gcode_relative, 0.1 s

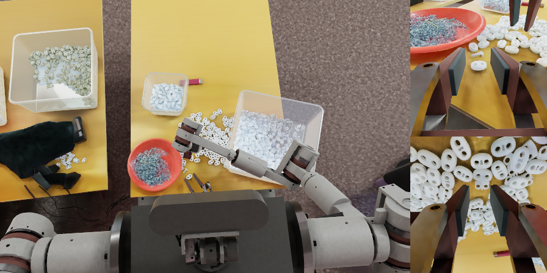R 382 30 32, 32 -12 -94, 33 94 -1, 24. L 239 51 33, 81 44 -39, 48 -88 0, 30. Camera 4 3 1302, 30 -1 -95, -6 -100 -1

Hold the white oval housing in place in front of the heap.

T1 G91 G1 X0.0 Y0.0 Z0.0 A0.0 B0.0 C0.0 S23.0
T2 G91 G1 X0.0 Y0.0 Z0.0 A0.0 B0.0 C0.0 S28.9
